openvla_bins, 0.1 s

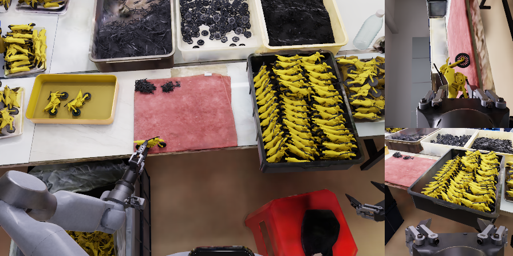R 488 178 954, -31 -38 87, 91 -37 17, 90. L -171 64 1221, 33 -76 56, -4 58 81, 38. Camera 1145, -2 -46 -89

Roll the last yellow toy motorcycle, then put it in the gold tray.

128 128 128 128 128 128 255 129 128 128 127 128 128 0
